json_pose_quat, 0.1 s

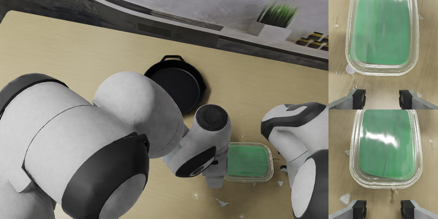R 445 -280 41, -5 21 -98, 98 20 -1, 39. L 407 -76 42, 2 -14 -99, -98 -20 1, 39. Camera 97 3 946, 43 9 -90, 21 -98 0
{"right": {"position": [0.445, -0.280, 0.041], "rotation": [0.084, -0.628, -0.771, -0.065], "gripper": 0.039}, "left": {"position": [0.407, -0.076, 0.042], "rotation": [0.048, 0.774, -0.629, 0.053], "gripper": 0.039}}

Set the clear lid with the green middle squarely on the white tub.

{"right": {"position": [0.448, -0.277, 0.022], "rotation": [0.082, -0.629, -0.770, -0.067], "gripper": 0.041}, "left": {"position": [0.409, -0.079, 0.022], "rotation": [0.046, 0.774, -0.629, 0.056], "gripper": 0.041}}
